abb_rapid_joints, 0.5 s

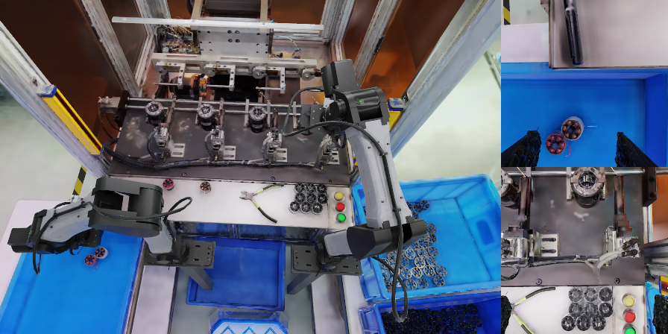R joints 15 78 100 -84 8 14, 281 -169 428, 47 0 -88, -2 -100 -1, 94. L joints 96 85 51 -53 26 99, 45 475 190, 42 9 -90, -4 -99 -12, 51. Camera -196 6 1076, 47 1 -88, 4 -100 1
T_ROB_R: MoveAbsJ [15.2,78.5,100.0,-83.7,7.6,14.1], vmax, fine, tool0;
T_ROB_R: g_MoveTo 94.0;
T_ROB_L: MoveAbsJ [96.3,84.7,51.2,-53.0,25.5,99.0], vmax, fine, tool0;
T_ROB_L: g_MoveTo 50.7;

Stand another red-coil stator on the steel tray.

T_ROB_L: MoveAbsJ [100.7,98.3,56.7,-43.2,13.6,108.2], vmax, fine, tool0;
T_ROB_L: g_MoveTo 50.0;
